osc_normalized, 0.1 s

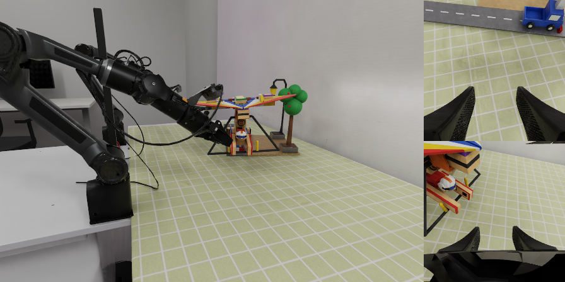R 274 -294 147, 80 -3 -60, 7 -99 15, 50. L 290 221 129, 62 -15 -77, -25 -97 -1, 50. Camera 32 -842 319, 35 89 -28, 93 -36 1

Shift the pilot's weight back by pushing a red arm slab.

[-0.027, -0.012, 0.008, 0.035, 0.065, -0.040, 0.00, -0.002, 0.012, -0.006, 0.004, 0.003, 0.005, -0.01]
